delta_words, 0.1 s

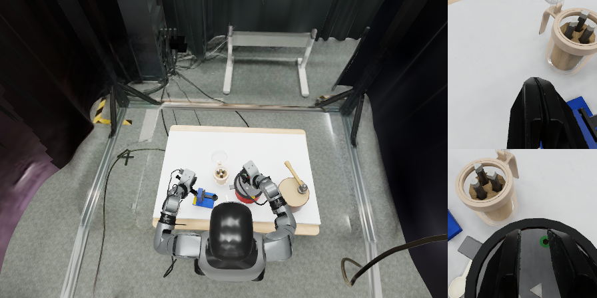R 91 1068 480, -49 66 57, 78 4 63, 23. L -135 1067 459, 43 57 70, 85 2 -53, 0. Camera 1224, 0 87 50, 100 0 0

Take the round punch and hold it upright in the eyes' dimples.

R left 54 near 1 tipnear 2 cw 5 tipright 3 close 1 L left 3 down 2 near 2 tipnear 1
